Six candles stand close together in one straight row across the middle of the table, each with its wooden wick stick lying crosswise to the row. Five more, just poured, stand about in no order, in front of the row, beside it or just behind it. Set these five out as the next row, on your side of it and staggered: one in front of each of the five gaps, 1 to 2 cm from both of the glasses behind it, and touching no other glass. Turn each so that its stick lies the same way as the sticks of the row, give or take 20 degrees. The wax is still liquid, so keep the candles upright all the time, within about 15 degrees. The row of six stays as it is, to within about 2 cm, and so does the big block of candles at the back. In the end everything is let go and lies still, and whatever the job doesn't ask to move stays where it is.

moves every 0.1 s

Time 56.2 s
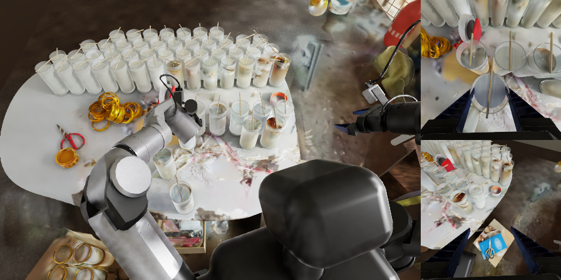C559 R612673373460570559583500556096e650604270 L472697384495581558600500509071e454611289

L499494503
L500495503
L501496503
L500497501
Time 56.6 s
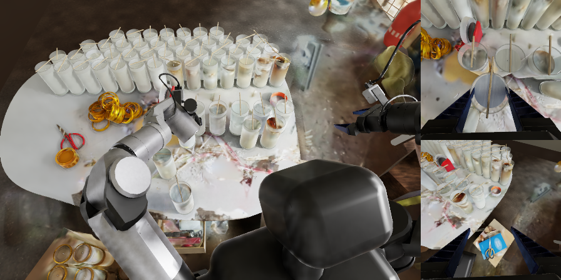C559 R612673373460570559583500556096e650604270 L472695385495581559600500510071e454611289

L501499500
hold
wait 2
L499508501
L497515502
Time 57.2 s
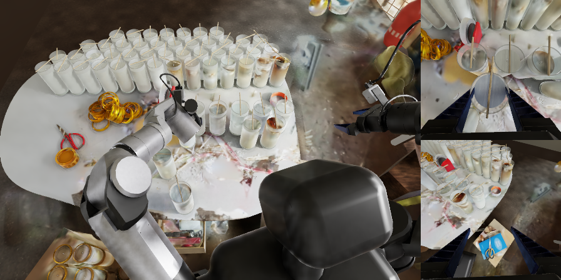C559 R612673373460570559583500556096e650604270 L472697385495581559600500509071e454611289

L497515501
L497509500
L499503501
L499502500e494508500
